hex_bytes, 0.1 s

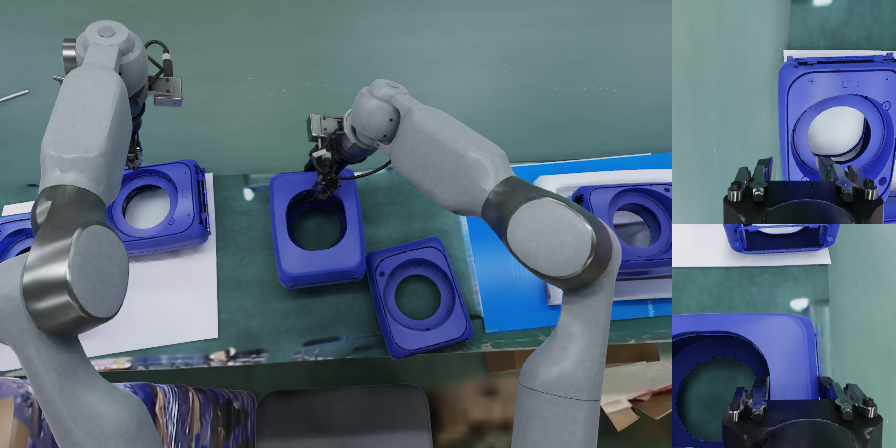R -60 996 410, -45 89 -6, -11 1 99, 49. L -378 907 436, -24 97 -3, 15 1 -99, 48. Camera 1045, 0 95 32, 100 0 0

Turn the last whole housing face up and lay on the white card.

8327F979A800800800EA68278507C880986180428D
